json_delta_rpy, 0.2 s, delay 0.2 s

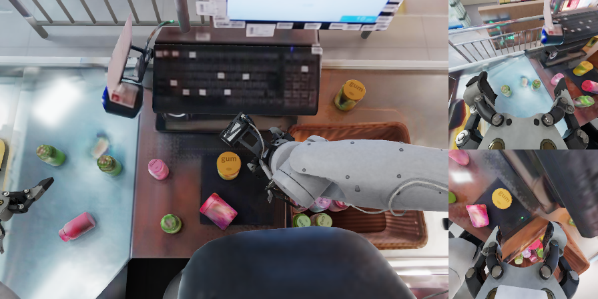R 388 -66 212, 39 18 -90, 71 -68 17, 87. L 360 445 278, 89 -37 -25, -39 -92 0, 121. Camera 184 34 964, 27 -1 -96, -4 -100 0

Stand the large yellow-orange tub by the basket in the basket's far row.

{"right": {"position": {"x": -0.9, "y": 6.7, "z": -27.8}, "rotation": {"roll": -0.3, "pitch": 0.5, "yaw": 0.4}}}
